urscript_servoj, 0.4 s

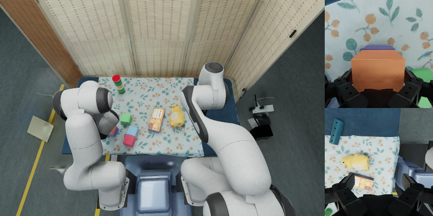R joints -1 -41 1 -153 -1 112 45, 329 -256 505, -1 -3 -100, -100 -1 1, 85. L joints 3 36 0 -144 -52 180 -62, 387 338 107, 0 1 -100, 95 -31 0, 85. Camera -92 -26 1340, 45 -3 -89, -4 -100 1
servoj([-0.0154, -0.7096, 0.0190, -2.6687, -0.0192, 1.9493, 0.7824]) # right
rq_move(0) # right
servoj([0.0481, 0.6274, 0.0004, -2.5143, -0.9104, 3.1461, -1.0847]) # left
rq_move(1) # left

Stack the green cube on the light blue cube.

servoj([-0.1813, 0.4793, 0.2351, -2.5990, -0.8162, 2.9897, -1.1950]) # left
